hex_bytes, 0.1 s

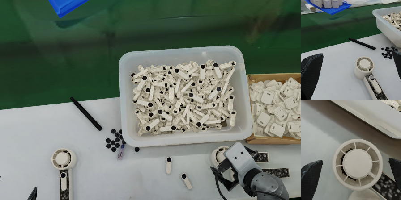R 200 815 55, -38 79 48, 78 0 62, 82. L -295 680 -15, 28 26 92, 96 -2 -28, 82. Camera 867, 0 97 26, 100 0 0

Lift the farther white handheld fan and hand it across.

7FF7FD81A8008008000A9800800800800800800000
